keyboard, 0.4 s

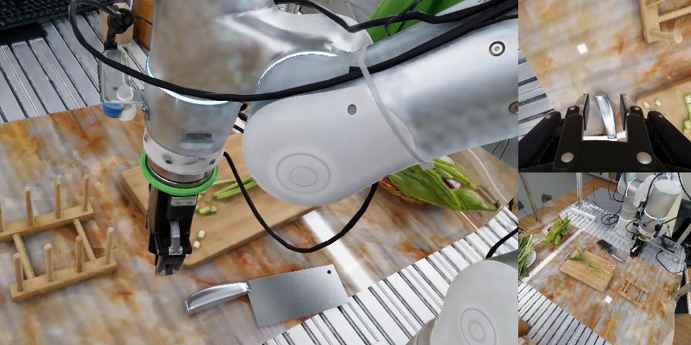R 18 652 440, 0 100 0, -24 0 97, 32. Camera 793, 17 70 69, 97 -24 0

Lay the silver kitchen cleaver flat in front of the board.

esc
